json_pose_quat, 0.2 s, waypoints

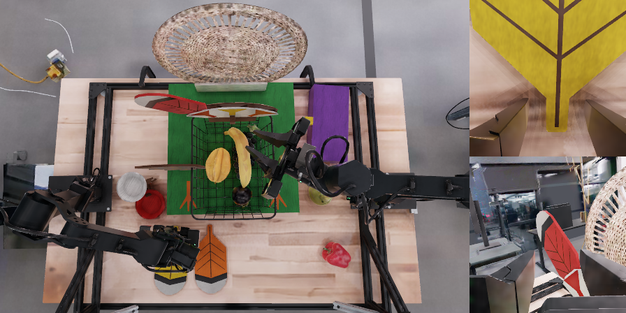R 103 -48 374, 46 88 11, 88 -45 -13, 31. L -130 188 12, 0 -1 -100, 9 100 -1, 40. Camera -2 -3 920, 13 -1 -99, 0 -100 1
{"right": {"position": [0.103, -0.048, 0.374], "rotation": [0.425, -0.592, -0.306, -0.612], "gripper": 0.031}, "left": {"position": [-0.130, 0.188, 0.012], "rotation": [0.000, -0.046, -0.999, 0.003], "gripper": 0.040}}

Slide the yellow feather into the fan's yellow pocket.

{"right": {"position": [0.102, -0.047, 0.373], "rotation": [0.426, -0.593, -0.306, -0.610], "gripper": 0.032}, "left": {"rotation": [-0.001, -0.047, -0.999, -0.001], "gripper": 0.000}}
